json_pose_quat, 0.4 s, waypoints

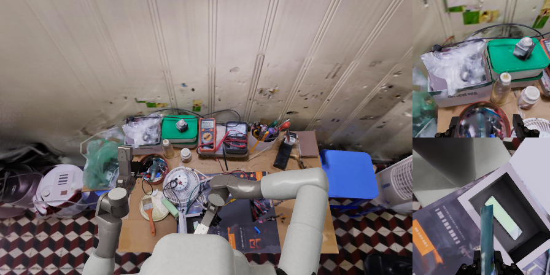R 224 -41 94, -29 17 -94, 53 85 0, 17. L 472 223 273, 81 -15 -56, -16 -99 2, 70. Camera 55 -35 1292, 44 -2 -90, -6 -100 -1
{"right": {"position": [0.224, -0.041, 0.094], "rotation": [0.166, -0.270, -0.947, -0.045], "gripper": 0.017}, "left": {"position": [0.472, 0.223, 0.273], "rotation": [0.048, 0.881, -0.068, 0.465], "gripper": 0.070}}

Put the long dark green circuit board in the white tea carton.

{"right": {"position": [0.212, 0.015, 0.082], "rotation": [0.172, -0.154, -0.973, -0.026], "gripper": 0.002}}
